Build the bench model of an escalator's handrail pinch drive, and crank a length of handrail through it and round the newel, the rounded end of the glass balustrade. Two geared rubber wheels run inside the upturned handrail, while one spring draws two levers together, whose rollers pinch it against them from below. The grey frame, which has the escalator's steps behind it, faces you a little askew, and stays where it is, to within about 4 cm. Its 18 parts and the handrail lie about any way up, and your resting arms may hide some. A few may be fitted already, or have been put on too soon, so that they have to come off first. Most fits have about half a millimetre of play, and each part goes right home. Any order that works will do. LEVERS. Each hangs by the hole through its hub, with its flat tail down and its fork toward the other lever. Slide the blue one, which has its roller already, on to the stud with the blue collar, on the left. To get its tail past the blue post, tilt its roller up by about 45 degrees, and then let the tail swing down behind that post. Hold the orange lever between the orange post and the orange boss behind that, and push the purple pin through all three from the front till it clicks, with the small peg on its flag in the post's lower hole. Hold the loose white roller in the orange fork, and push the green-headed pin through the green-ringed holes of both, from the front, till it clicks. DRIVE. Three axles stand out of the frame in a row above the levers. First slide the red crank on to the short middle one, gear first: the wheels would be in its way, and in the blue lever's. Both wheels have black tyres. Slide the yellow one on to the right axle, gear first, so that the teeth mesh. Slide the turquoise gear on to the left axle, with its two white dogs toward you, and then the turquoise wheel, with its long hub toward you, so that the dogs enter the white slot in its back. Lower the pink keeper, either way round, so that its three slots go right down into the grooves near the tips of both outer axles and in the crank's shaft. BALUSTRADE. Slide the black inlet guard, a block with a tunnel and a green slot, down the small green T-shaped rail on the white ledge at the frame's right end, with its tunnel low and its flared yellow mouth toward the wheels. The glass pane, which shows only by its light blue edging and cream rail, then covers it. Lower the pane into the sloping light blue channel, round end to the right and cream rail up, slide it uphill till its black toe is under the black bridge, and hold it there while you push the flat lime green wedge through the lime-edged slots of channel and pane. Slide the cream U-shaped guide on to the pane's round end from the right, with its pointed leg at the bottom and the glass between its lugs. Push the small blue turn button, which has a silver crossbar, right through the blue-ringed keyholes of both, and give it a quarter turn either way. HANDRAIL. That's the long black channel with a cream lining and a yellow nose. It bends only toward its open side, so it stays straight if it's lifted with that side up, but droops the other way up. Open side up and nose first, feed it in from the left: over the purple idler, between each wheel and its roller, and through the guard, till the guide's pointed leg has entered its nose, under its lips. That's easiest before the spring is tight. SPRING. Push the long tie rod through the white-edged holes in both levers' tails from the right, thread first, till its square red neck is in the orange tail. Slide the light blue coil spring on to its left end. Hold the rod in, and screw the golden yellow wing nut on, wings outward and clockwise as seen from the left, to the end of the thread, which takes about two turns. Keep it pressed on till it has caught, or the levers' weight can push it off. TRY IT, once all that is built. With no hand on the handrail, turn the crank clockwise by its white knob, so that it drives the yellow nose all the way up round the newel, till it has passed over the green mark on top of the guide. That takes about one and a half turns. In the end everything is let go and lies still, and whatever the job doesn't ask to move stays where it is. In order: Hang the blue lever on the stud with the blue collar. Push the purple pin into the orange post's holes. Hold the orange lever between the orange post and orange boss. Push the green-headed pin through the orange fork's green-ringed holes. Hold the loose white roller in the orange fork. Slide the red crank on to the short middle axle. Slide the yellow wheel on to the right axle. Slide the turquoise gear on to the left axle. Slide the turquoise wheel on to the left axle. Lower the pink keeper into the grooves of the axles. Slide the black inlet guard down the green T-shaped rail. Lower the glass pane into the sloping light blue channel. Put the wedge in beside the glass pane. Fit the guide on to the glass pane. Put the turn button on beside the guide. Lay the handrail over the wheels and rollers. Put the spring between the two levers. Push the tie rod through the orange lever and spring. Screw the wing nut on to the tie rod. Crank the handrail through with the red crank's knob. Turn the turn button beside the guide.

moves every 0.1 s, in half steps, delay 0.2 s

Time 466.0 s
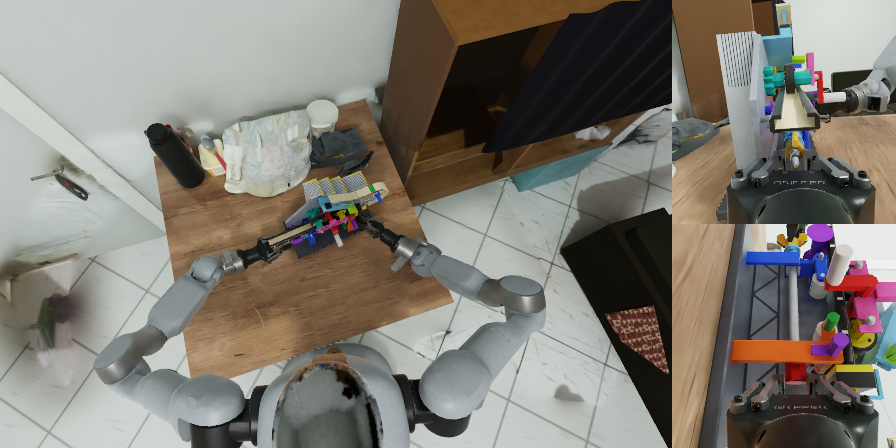C569 R508796372419497559501400497024e612734281 L462797349590512542540515409021e365741244

L502498500537498516490e507520475
L502498500537498516490
L502498500538500516490
L502498500538500516490
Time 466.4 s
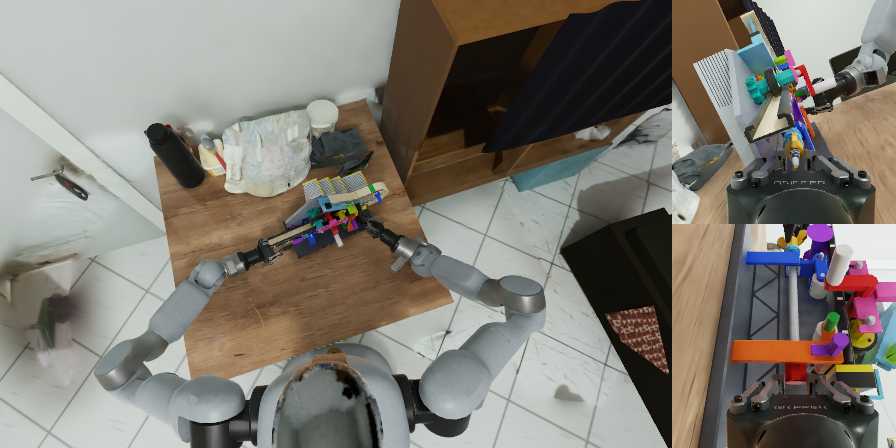C569 R508796372419497559501400497024e612734281 L462797349588512545537540416021e366743241

L504498500538500516490e512524477
L504498500538500516490e515528475
L504498500538500516490
L504498500521500508490
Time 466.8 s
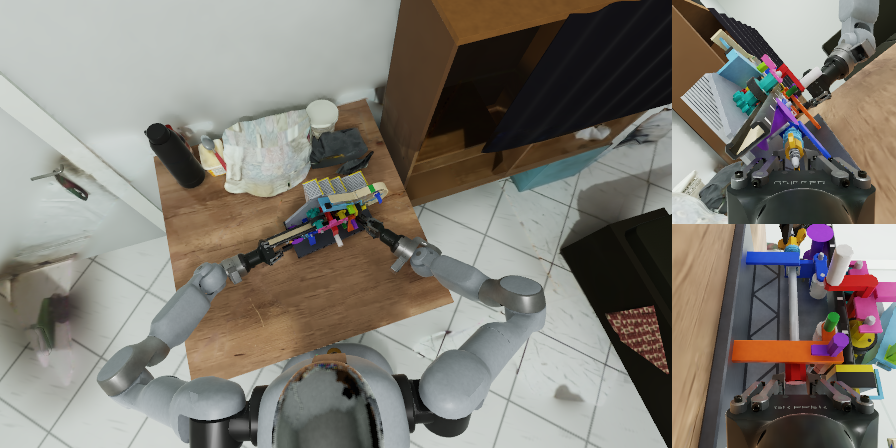C569 R508796372419497559501400497024e612734281 L462797349587510548530567432022e367746238

L504498498
L504498498
L504498498
L504498498
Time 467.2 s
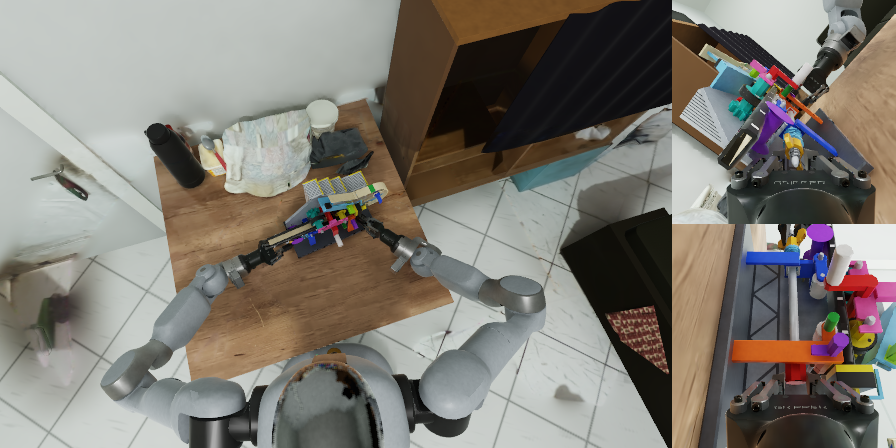C569 R508796372419497559501400497024e612734281 L462797349586509550526576441022e368748236

L504498498
L504498498
L504498498
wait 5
R500500498500500500514 L502498500500500500514
R500500498500500500506 L502498500500500500508
L502498498500500500506
R505496507 L494502501
R507496507 L494504501
R505496507 L496502502
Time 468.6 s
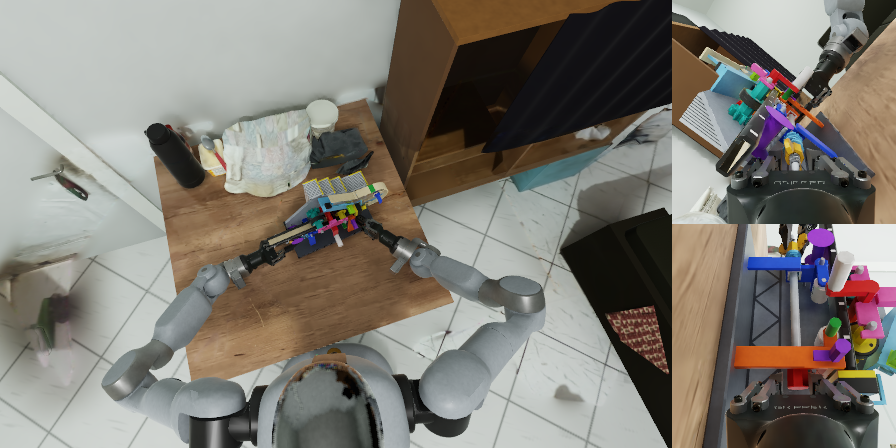C569 R507796371419498558501400497029e612734281 L463797349587508549526576441030e368748236

R516496500 L482502496488498497500
R525498493 L471502489475496493500
R545500477 L465502484474496495500
R558508462 L468498480480496498500
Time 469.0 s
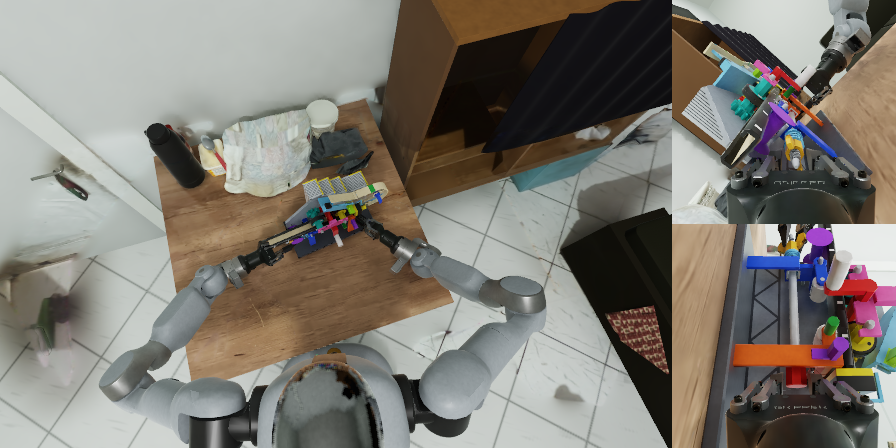C569 R508795371419497558501400497029e613734280 L461797349586510550529572437030e367747235

R556508466 L475500485486496499500
R556514470500510496504 L476502483486498501500
R562512466503516494500 L472502481484496500500
R556514470500514496500 L471500485488496501500e490484479
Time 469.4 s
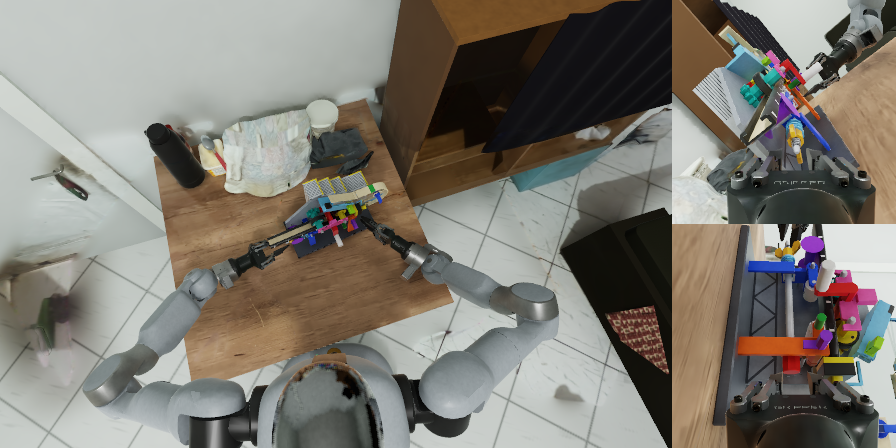C569 R517794366420496559502400495030e618731275 L454797346585515551532562428030e362740232

R533508473502516496500 L463492486490496497500e491482475
R521502474507522495500 L444478494489490493500
R516500465505524494500 L428474494488488495500
R512496461505526494500 L436468493485488494500
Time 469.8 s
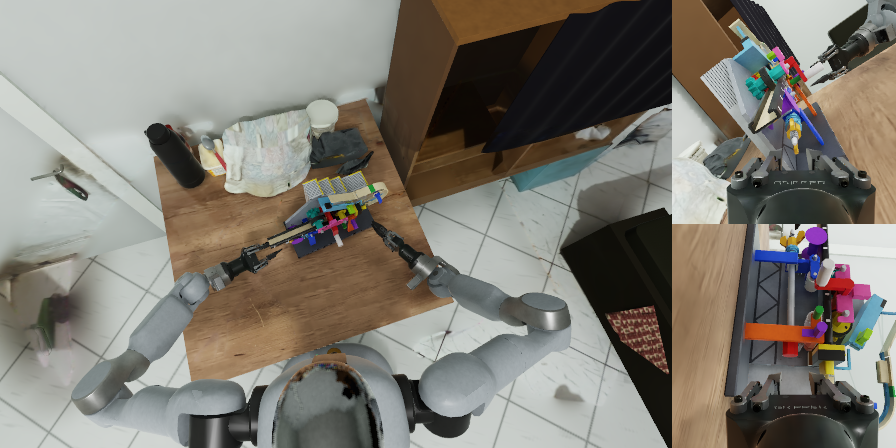C569 R526795361427495568498400491033e622729269 L446796343583518553536554424030e360734229

R508492459505526494500 L440462494481488492500
R505494456502524496500 L446460496481488492500e484446478
R499488450502522496500e508514463 L448460494479490492500e486448480
R490484439500522498500e506518460 L448456494479492490500
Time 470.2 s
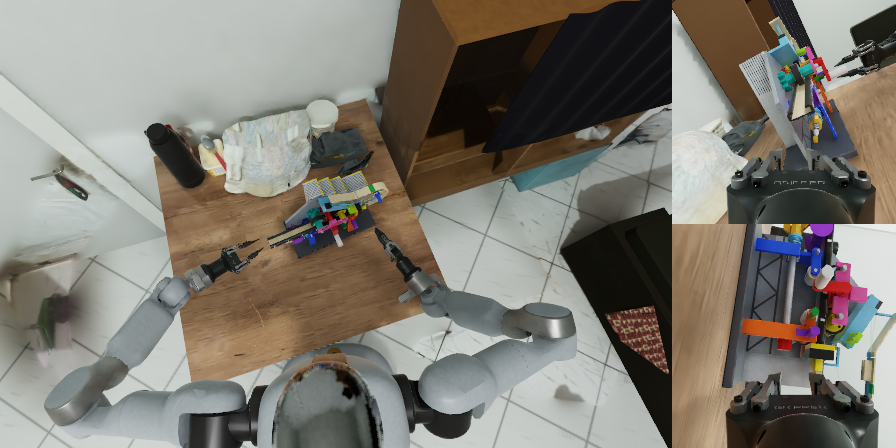C569 R528792354441493581492401486033e624730264 L433789342579521558546543422030e355722225

R489484434500522498500 L446454496481492490500
R475484435494510501500 L452462493479496490500
R462484438489498505500 L461464490479498490500
R464482440489496505500 L458462494479498488500
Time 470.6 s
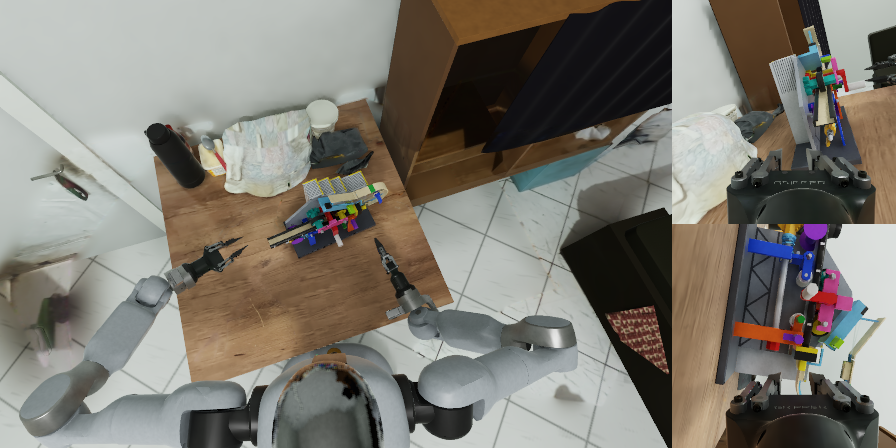C569 R524787342453493588489402486033e625734256 L421780341577524559554524419030e352709223

R480492462492498503500 L472476497487500493500
R471500473487488507500 L486494501
R458502477485480508500
R464500480487482505500
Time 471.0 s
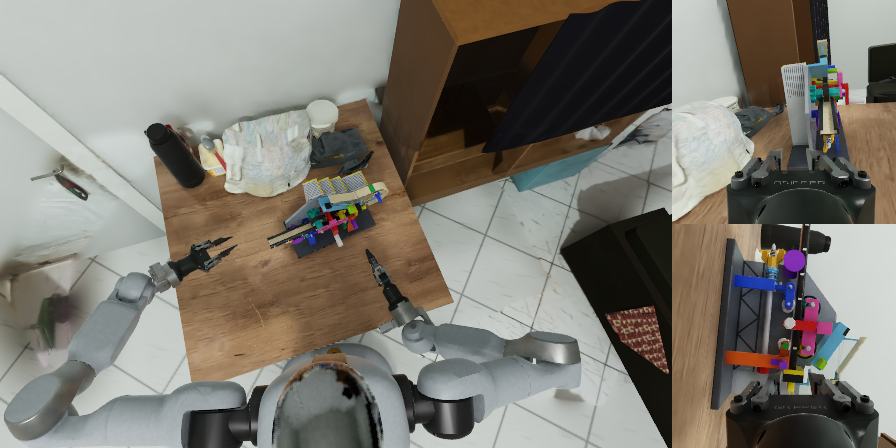C569 R517784333448496586495400492033e626735249 L416775340578526557555513418030e352703222

R470506497492488501500e499506492
R475512509496492502500e493518491
R478514514496496502500
R483518508
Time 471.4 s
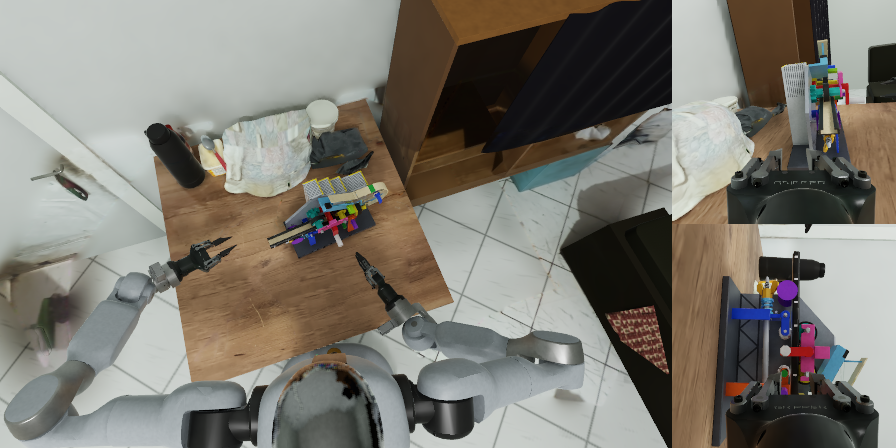C569 R510783331440498580499400497033e627734249 L416775340578526557555513418030e352703222

R485512506496498500500
R489512507
R493512507498498498500
R493512505498498498500
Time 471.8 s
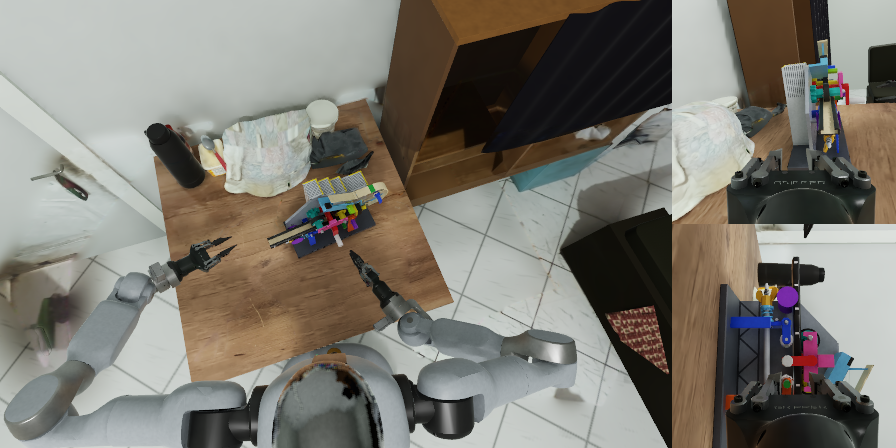C569 R506784333438499579500400499033e625738250 L416775340578526557555513418030e352703222

R493514505496498500500e497512488
R491514505e496514485
R498512504
R502512500
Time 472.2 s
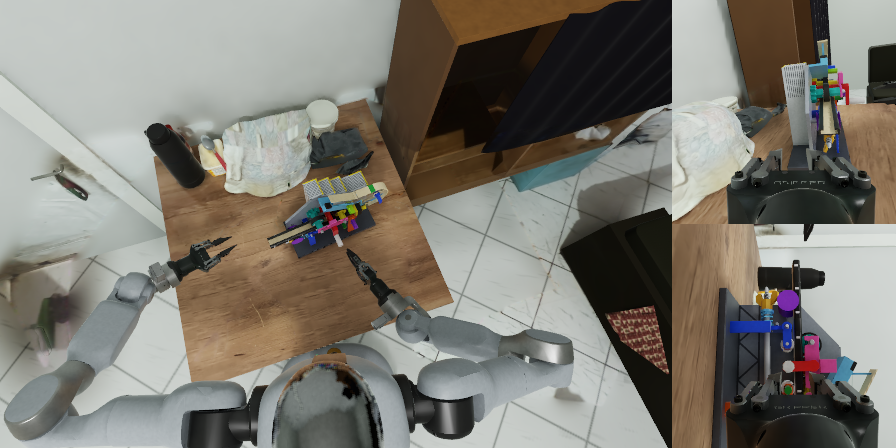C569 R503784334437499578501400499033e624739250 L416775340578526557555513418030e352703222

R504512500
R504512498
R504510498
R502510498
R502508500
R502506500
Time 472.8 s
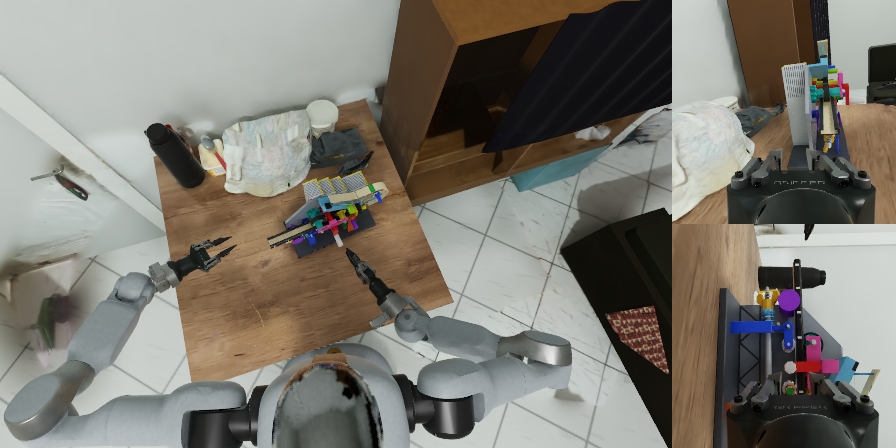C569 R503785335437499578501400500033e624740249 L416775340578526557555513418030e352703222

R502504498
hold
hold
hold
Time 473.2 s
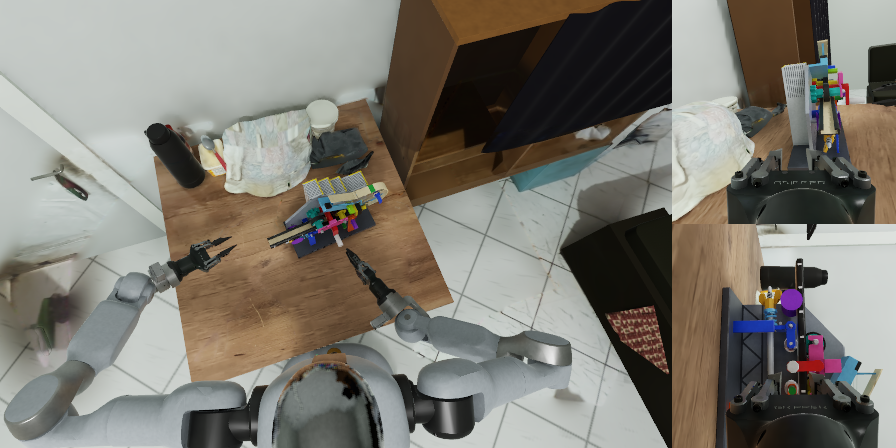C569 R503786335437500578500400500033e623741249 L416775340578526557555513418030e352703222

hold
R488500515
R479500526
R477496530
R484496522
R488496519
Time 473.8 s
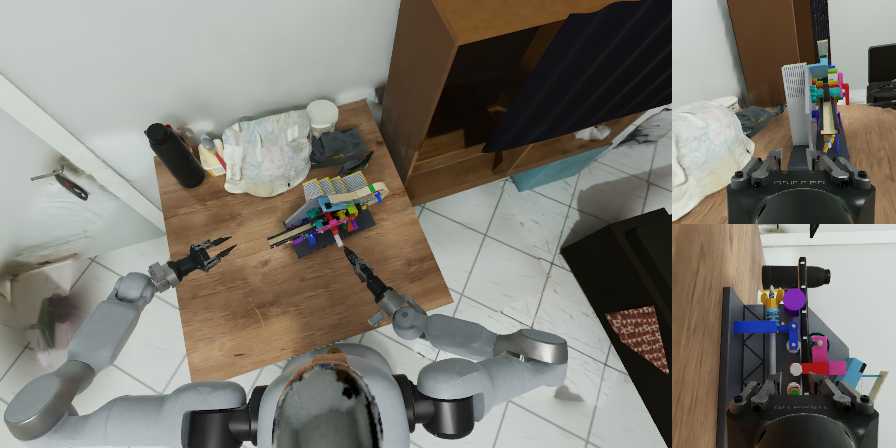C569 R500786338437501578500400501033e622743251 L416775340578526557555513418030e352703222

R488496517
R488496515e493516493
R493496509e495514487
R495498510
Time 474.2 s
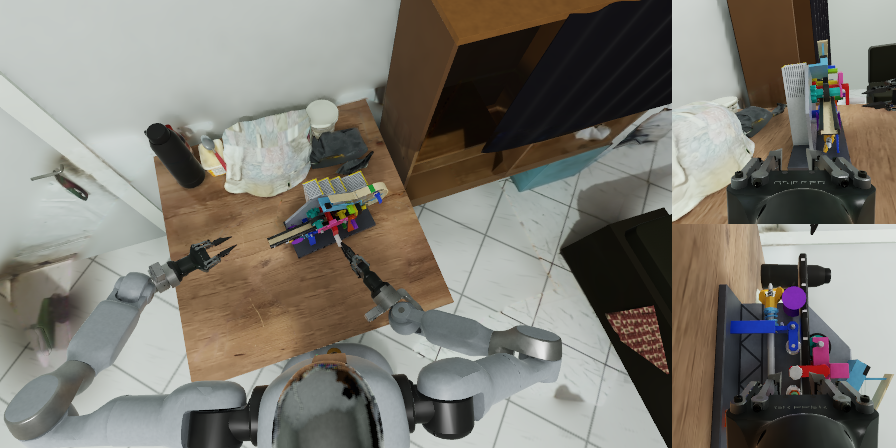C569 R498786341437501578500400500033e620745252 L416775340578526557555513418030e352703222

R493500509
R491498511
R491496513
R495496510500498500467
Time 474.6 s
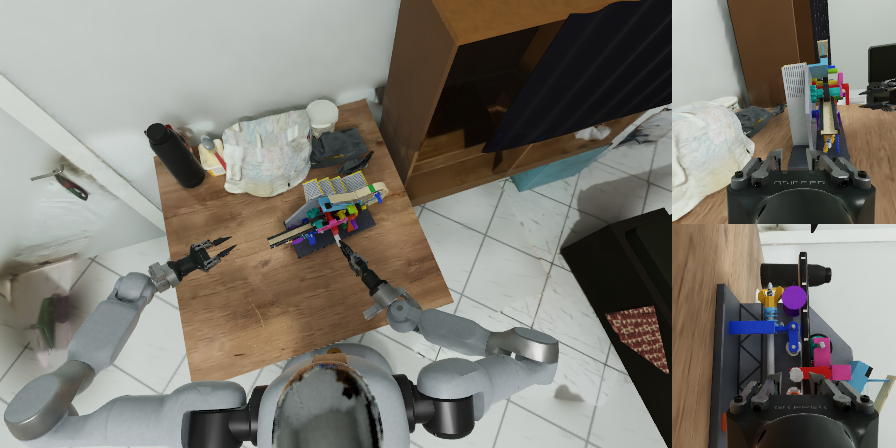C569 R497786342437501578500400501033e619747251 L416775340578526557555513418030e352703222

R498496504500498500467
R502498504500500500478e499506492
R500498504500500500485e497506492
R500498504500500500485
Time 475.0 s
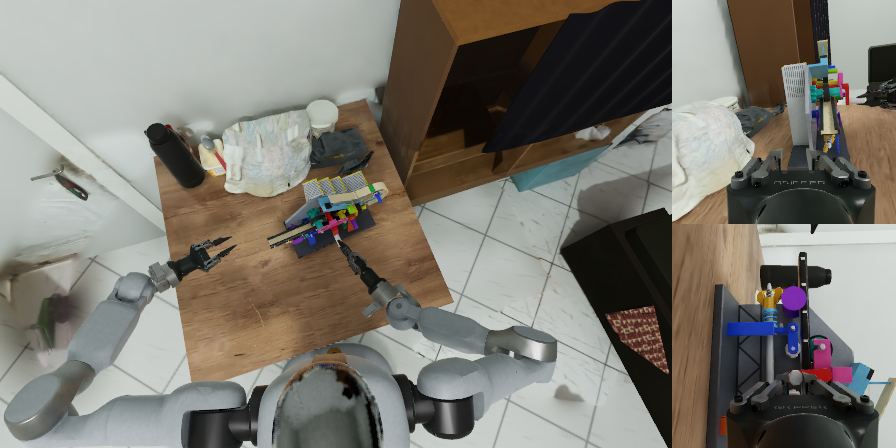C569 R496786343436501577500400501016e619747252 L416775340578526557555513418030e352703222

R500498502500500500485
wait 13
R492496499
R483496494
R475492489
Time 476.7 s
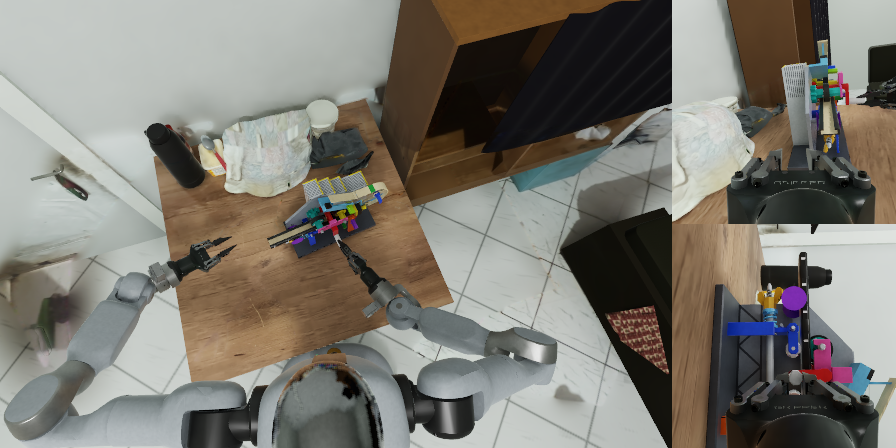C569 R496786343436501577500400501016e618748251 L416775340578526557555513418030e352703222

R469488489
R469482489e485522488
R469478489e485524486
R473472489
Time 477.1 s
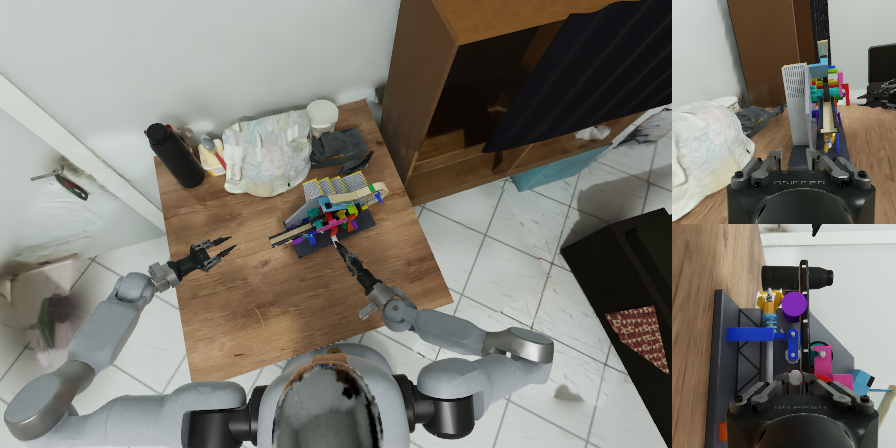C569 R492785341437502577498400501016e617750251 L416775340578526557555513418030e352703222

R477468491
R479464492
R483460494e493512489
R485456494504498504490e496510483
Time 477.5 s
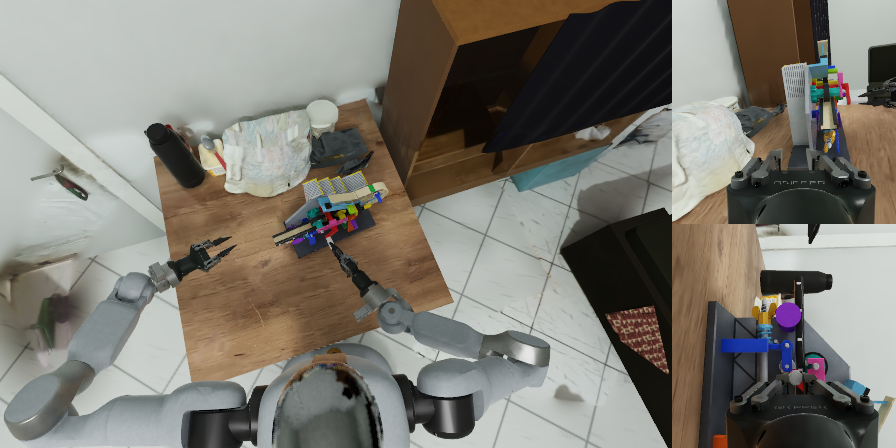C569 R489783340437503578498400502016e616752249 L416775340578526557555513418030e352703222

R492456499
R498456502
R504458504
R507458507e504498484
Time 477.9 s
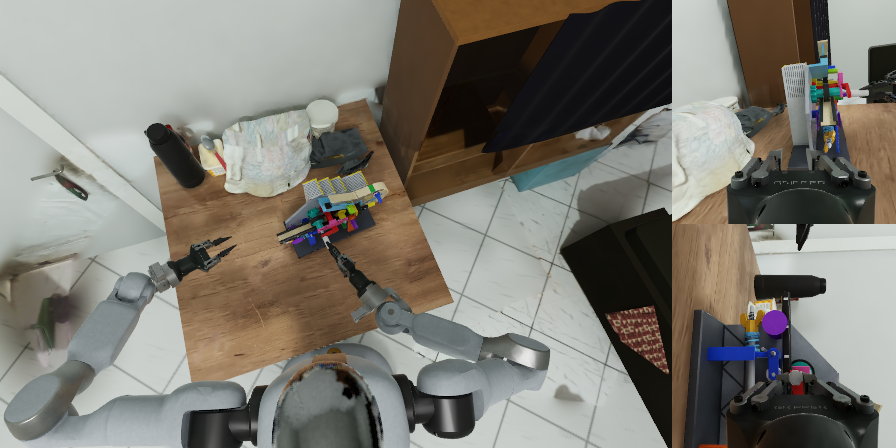C569 R487777339436502577499400502016e616753247 L416775340578526557555513418030e352703222

R513454509506502503490e506498481
R519462512
R521470512
R525472515
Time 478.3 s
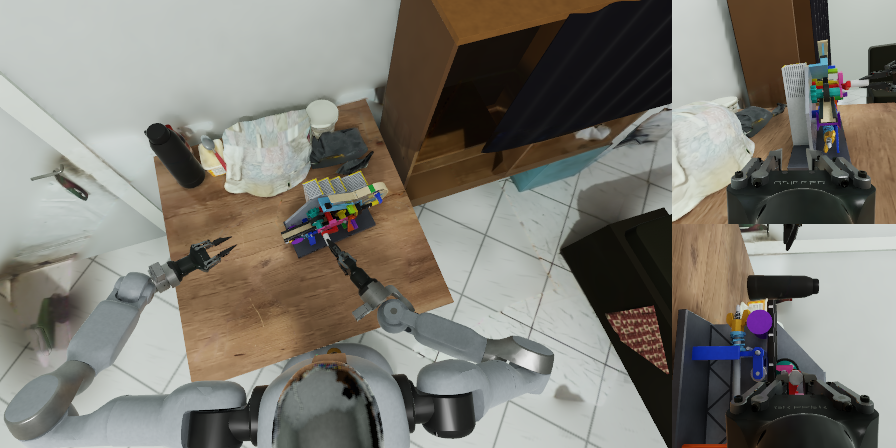C569 R488771339436501577500400502016e617751246 L416775340578526557555513418030e352703222

R529476515
R530482517e512486483
R530488517e510490481
R532492518
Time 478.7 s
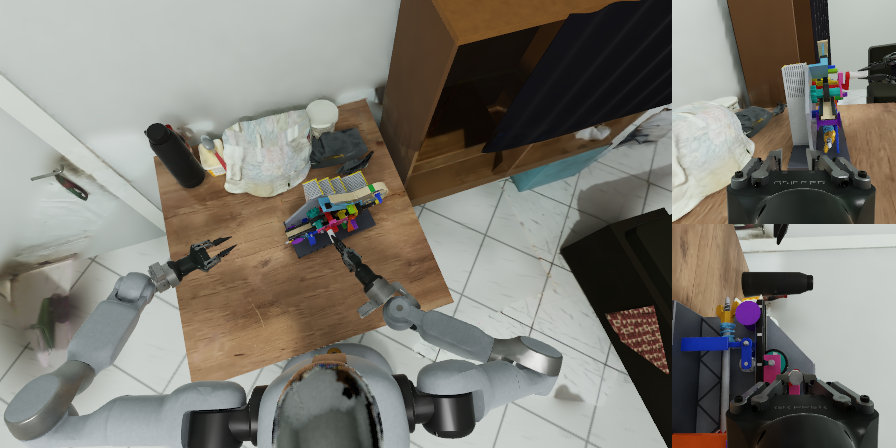C569 R492767341436501576501400501016e620748245 L416775340578526557555513418030e352703222

R536496518
R534502518
R532508518
R530514517
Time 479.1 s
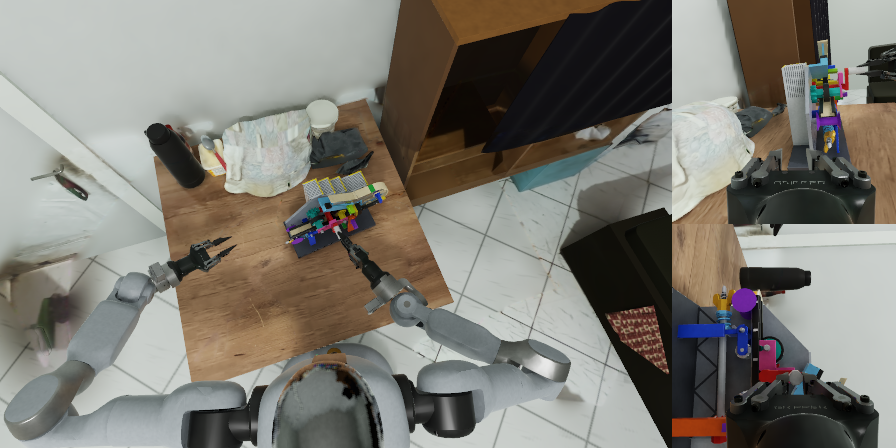C569 R497766343436500577501400501016e622745243 L416775340578526557555513418030e352703222

R532518518
R530524517
R530530517
R525534515
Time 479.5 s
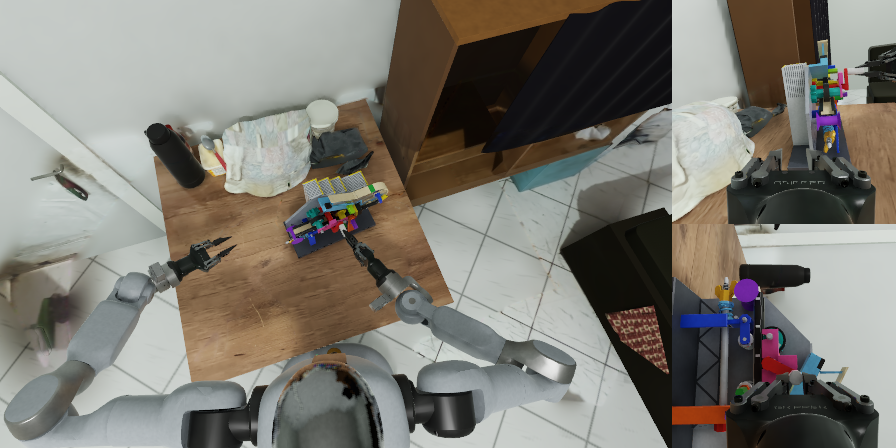C569 R501767345435499576502400500016e623743242 L416775340578526557555513418030e352703222

R523540512
R517542510
R509542507
R502538502
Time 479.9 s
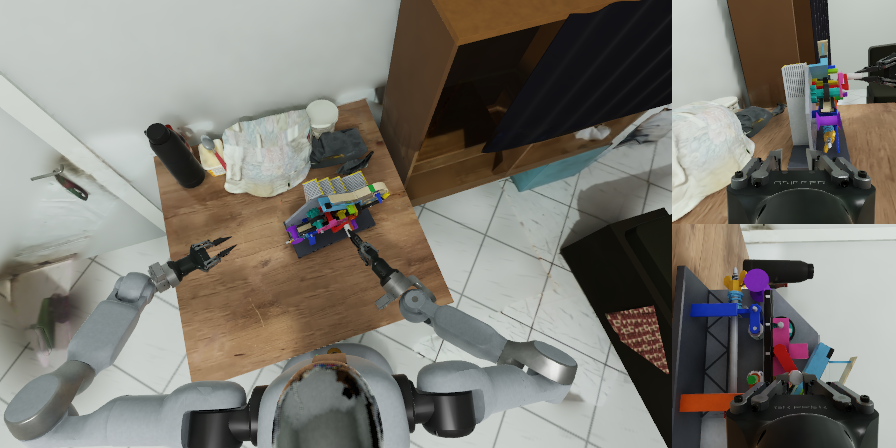C569 R504772347436499577501400500016e623743241 L416775340578526557555513418030e352703222

R498540502
R492534499
R488532497
R483528494
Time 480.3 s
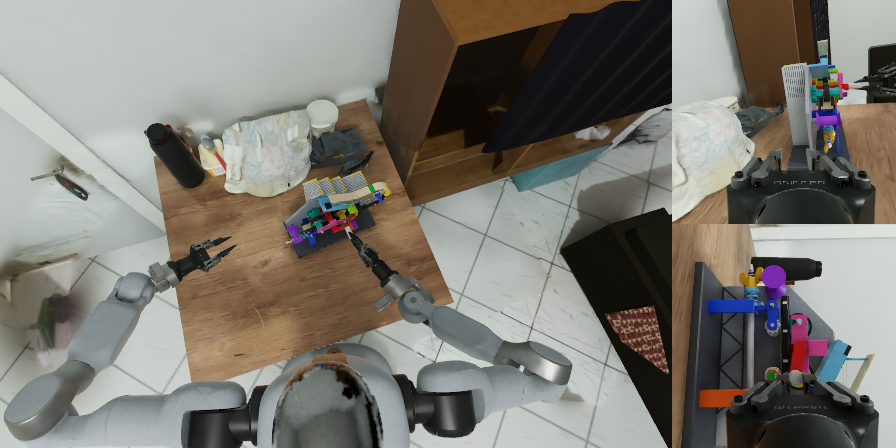C569 R505779347436500577500400500016e622746241 L416775340578526557555513418029e352703222

R479526492
R477520491
R475516489
R473512489e481526492
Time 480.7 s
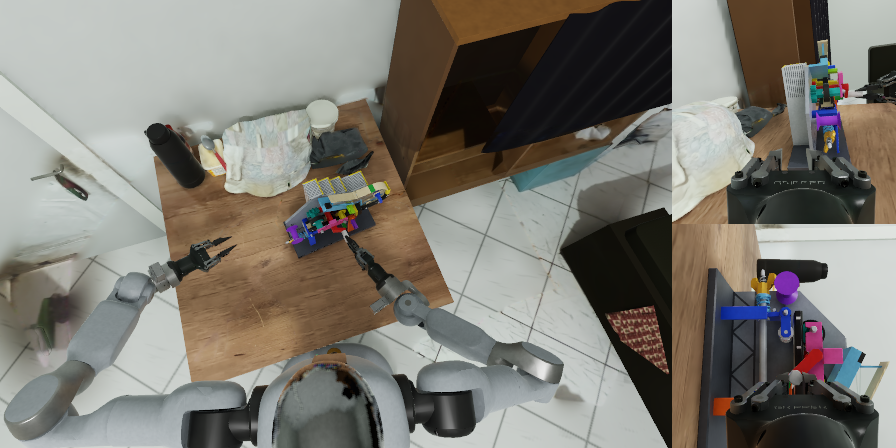C569 R501784345437500577500400500016e619750241 L416775340578526557555513418029e352703222

R469508489e481526492
R469502489
R469498487
R471490487
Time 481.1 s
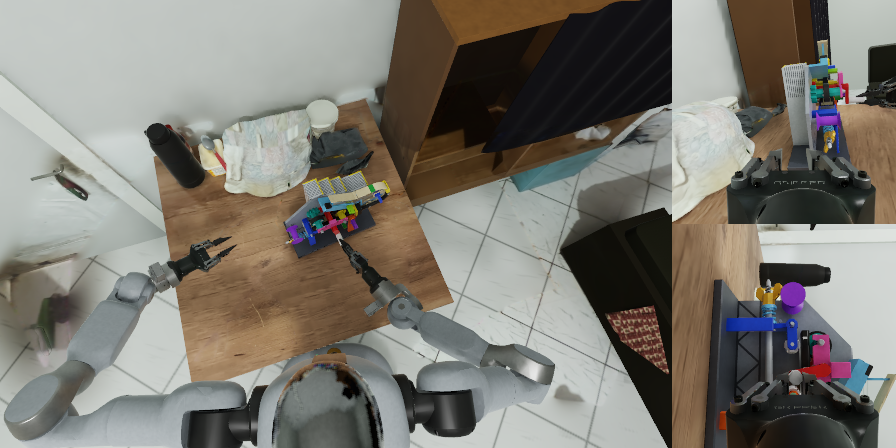C569 R497786343437500577500400500016e616754240 L416775340578526557555513418029e352703222

R469486487
R469480487
R467474486
R473470489
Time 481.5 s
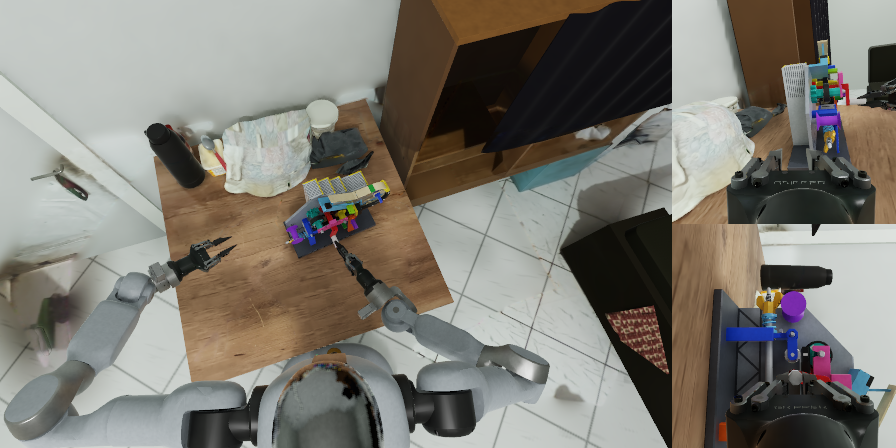C569 R493785342437501578499400501016e614756240 L416775340578526557555513418029e352703222

R475466489
R485466494e493508489
R490466497e495508487
R494462499
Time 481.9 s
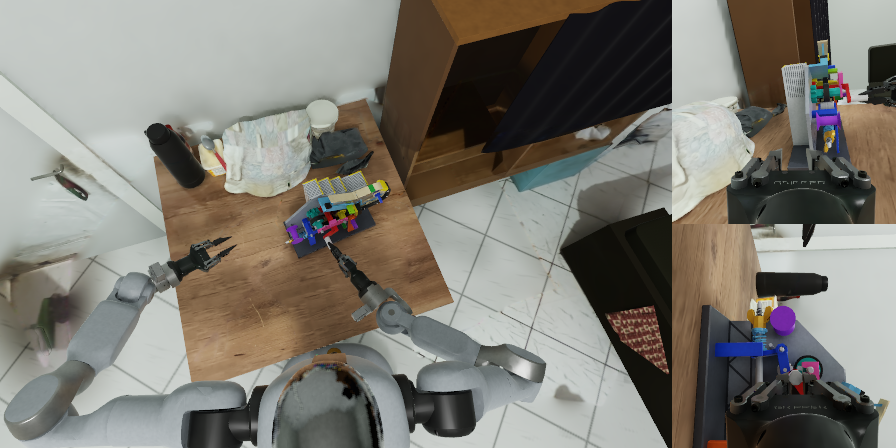C569 R488781339436501577499400501016e613757240 L416775340578526557555513418029e352703222

R496460500
R504460502
R508462505
R511466507e507494489
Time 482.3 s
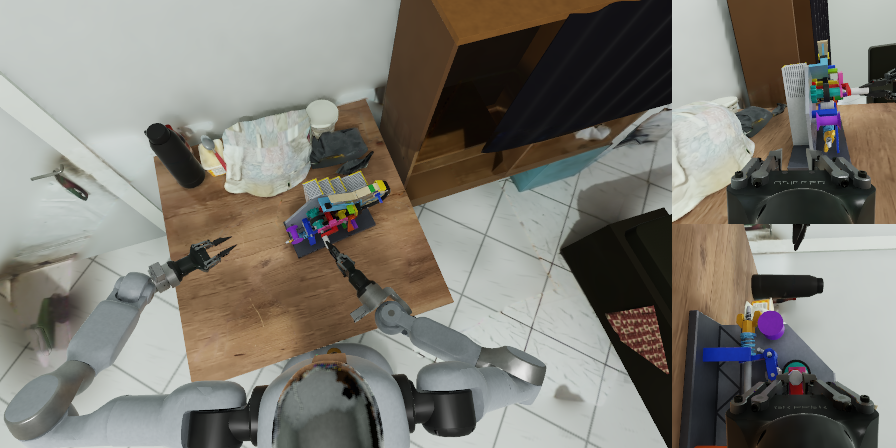C569 R487776339436501577500400502016e613757239 L416775340578526557555513418029e352703222

R515470510e505494487
R521470510
R523474512
R525480513
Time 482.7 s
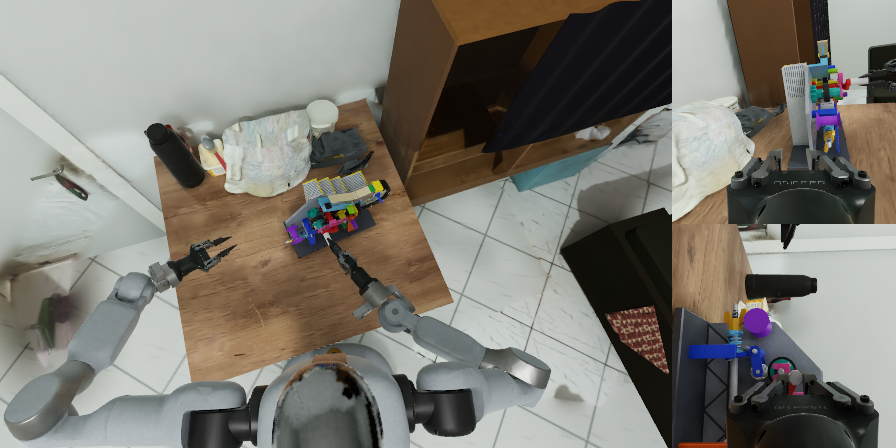C569 R488770340436501577500400501016e614756238 L416775340578526557555513418029e352703222

R527484513
R529488515
R529492515
R529496515
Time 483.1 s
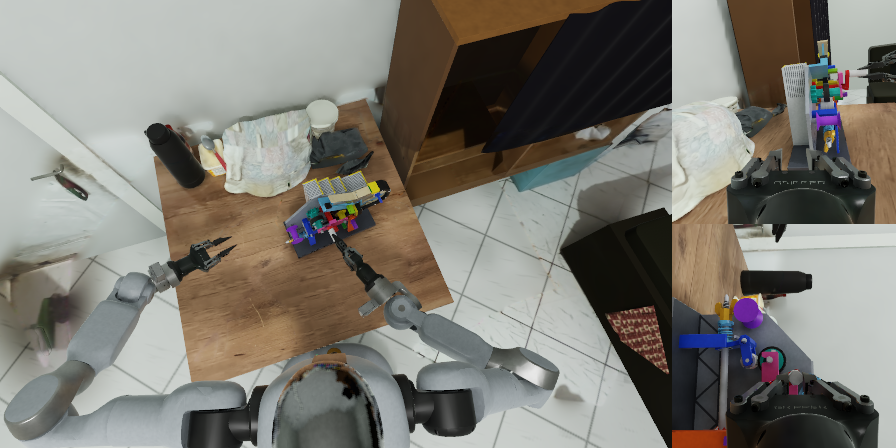C569 R493767341436500577501400501016e617752238 L416775340578526557555513418029e352703222

R531500515
R529504515
R525508513
R521508510
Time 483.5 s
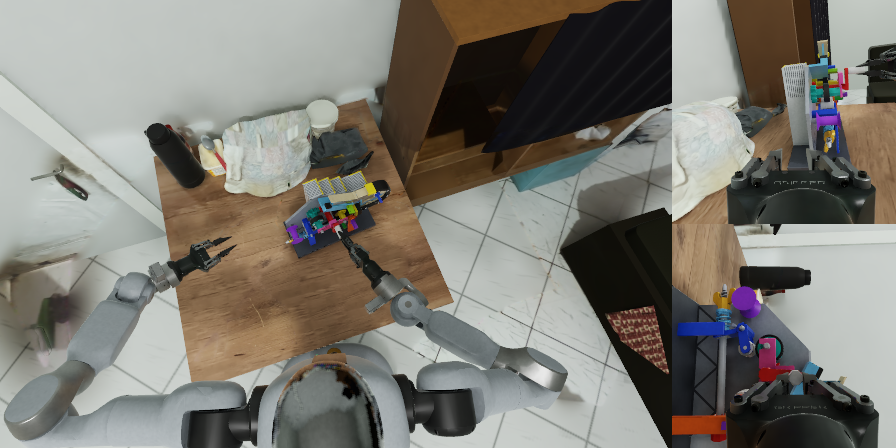C569 R497766344436500577501400501016e620749238 L416775340578526557555513418029e352703222

R515506508
R511506507
R511508507
R515510508
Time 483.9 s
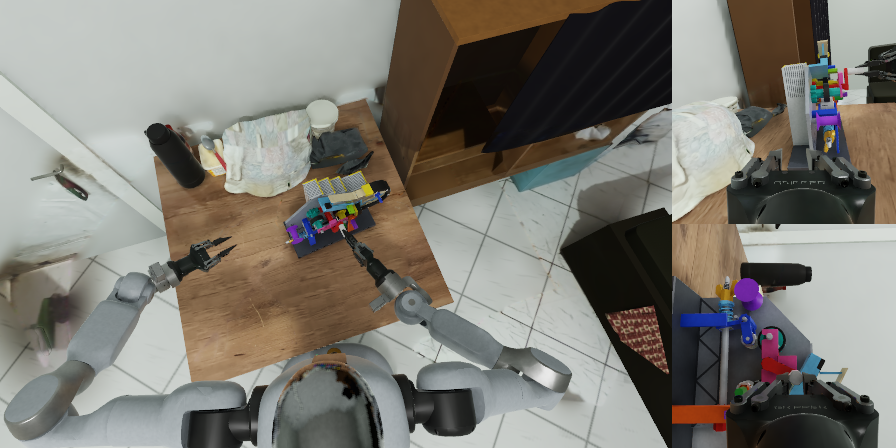C569 R500767345436500577501400501016e621747237 L416775340578526557555513418029e352703222

R517512510
R513510507
R510506505
R506504505
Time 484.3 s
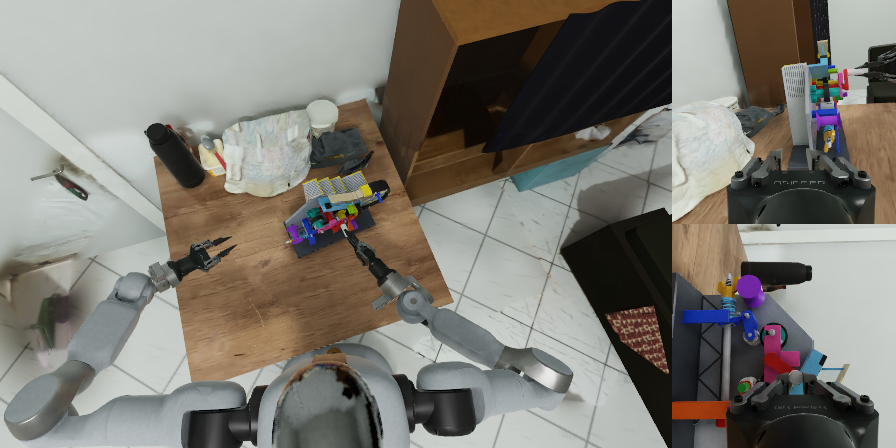C569 R501768345436500577501400500016e621747237 L416775340578526557555513418029e352703222

R506504505
R506504505
R506504505
R506504505
R506504505
R506504505
R506504505
R506504505
R506504505
R506504505
R506504505
R506504505500502498519
R506504505500502498519
R504502502500500498516
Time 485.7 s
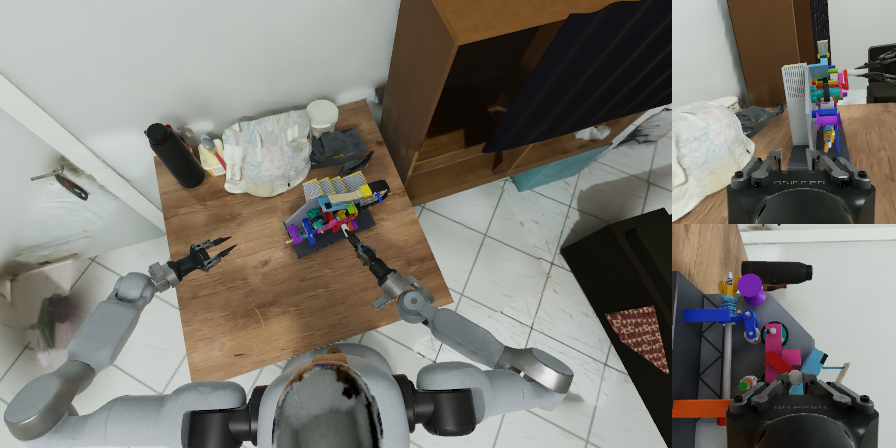C569 R502768346436500577501400500016e621747237 L416775340578526557555513418029e352703222

R498500498500500500505
hold
hold
hold
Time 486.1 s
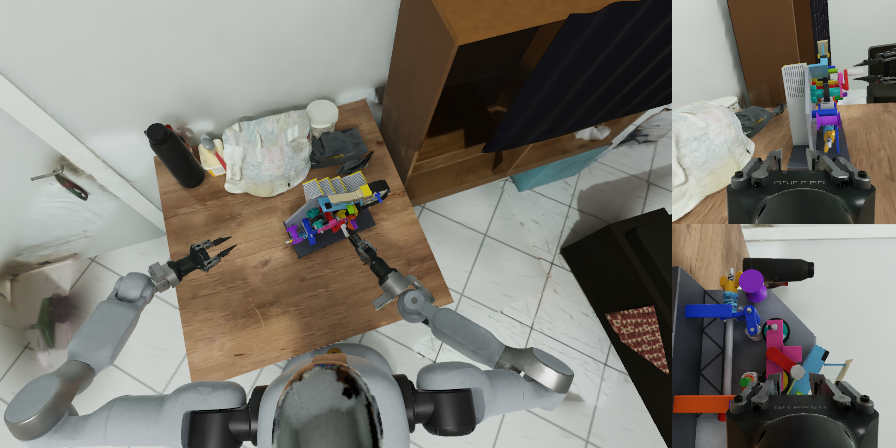C569 R503769346437500578500400500033e622746237 L416775340578526557555513418029e352703222

R514500477
R529500457
R538500450500498500500
R538500450
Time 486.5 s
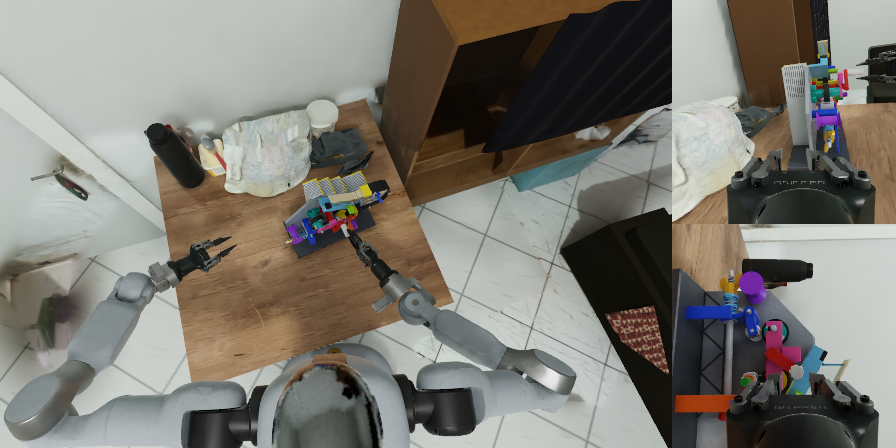C569 R504768344437500577500400500033e623744236 L416775340578526557555513418029e352703222

R549496455
R559494460
R560492466
R541496476
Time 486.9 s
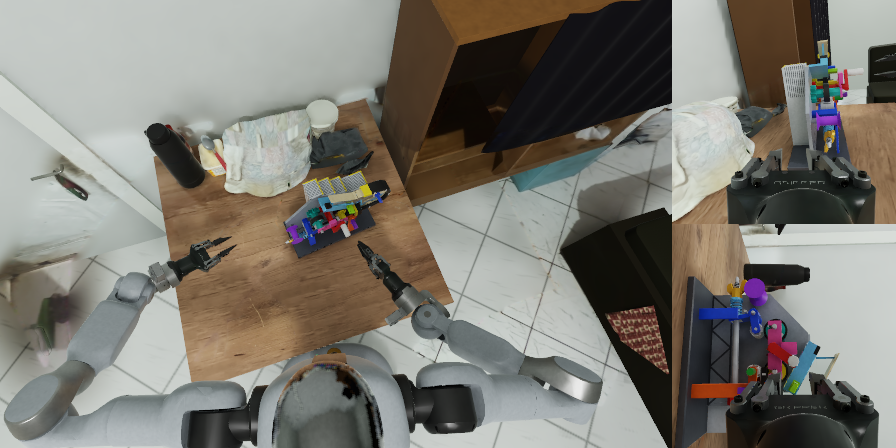C569 R513767334436499577501400500033e630731232 L416775340578526557555513418029e352703222

R534494487
R535490496
R534490498
R528492497
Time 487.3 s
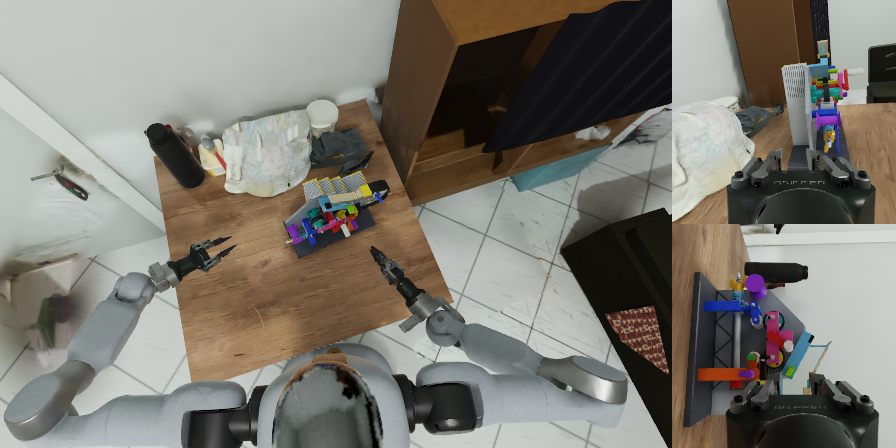C569 R522766330436500577501400500033e634717232 L416775340578526557555513418029e352703222

R523494496
R518496498
R514496498
R514496499
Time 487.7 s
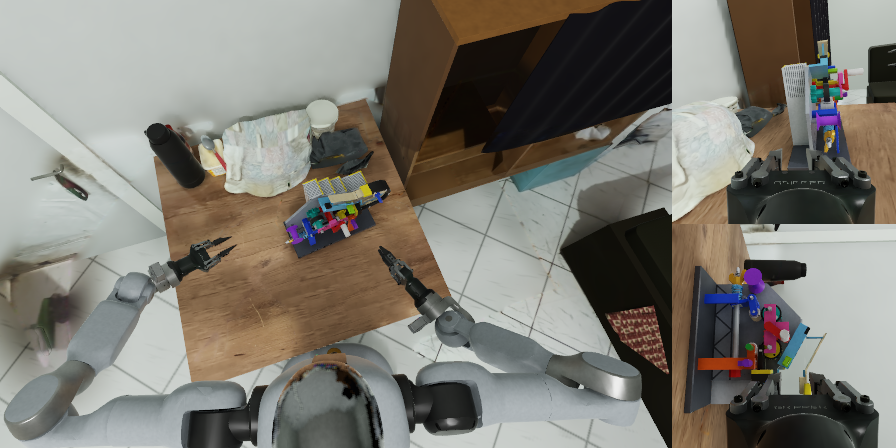C569 R528764330436500577501400500033e635708234 L416775340578526557555513418029e352703222

R514498499
R514498499
R514498499
R508500499
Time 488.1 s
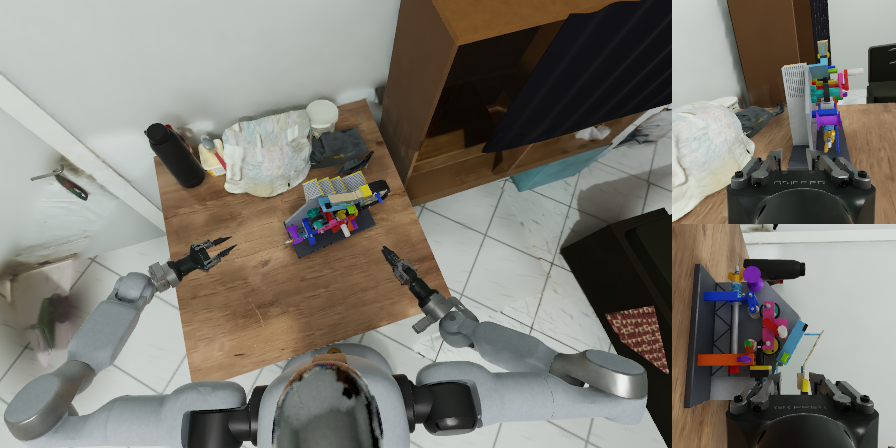C569 R530764330436500577501400500033e636705235 L416775340578526557555513418029e352703222

hold
hold
hold
hold
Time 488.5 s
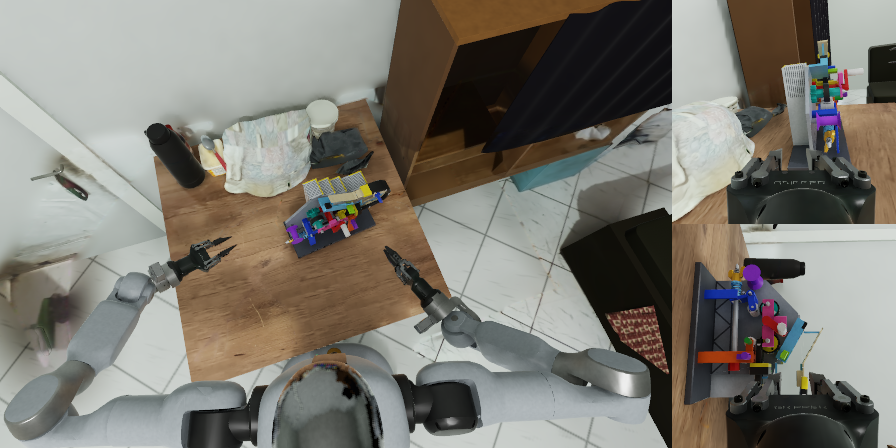C569 R531763329436500577500400500033e636704236 L416775340578526557555513418029e352703222

R509506529509502491500
R514510556520502480500
R518508576522504478500
R518510580516504480500
R514506572512504481500
R514504572512502481500
